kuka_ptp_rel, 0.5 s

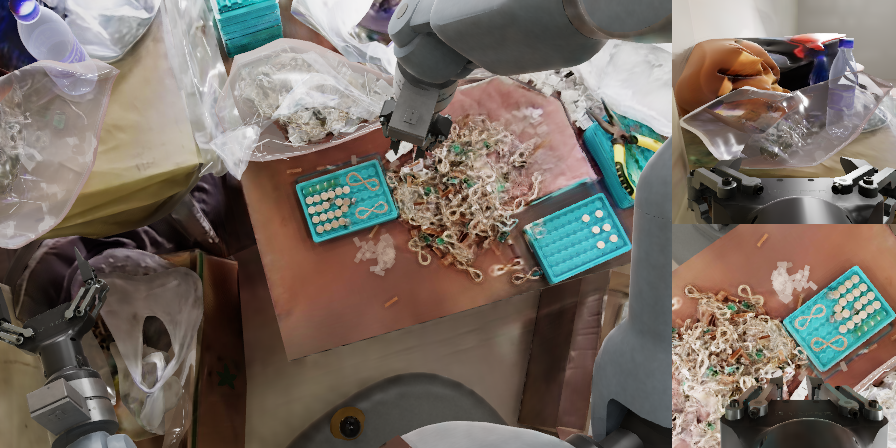R joints -114 -64 35 99 36 16 -28, 406 -285 87, -7 8 -99, 80 60 -1, 24. L joints 75 -79 -32 -116 -9 25 6, 536 212 153, 95 -14 -28, -15 -99 -1, 103. Camera 168 -2 1117, 20 -13 -97, -56 -83 0

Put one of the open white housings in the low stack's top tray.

R: PTP_REL {A1 -5.93, A2 3.24, A3 1.23, A4 -8.03, A5 -17.35, A6 11.70, A7 3.80}
R: GRIP(25.2)
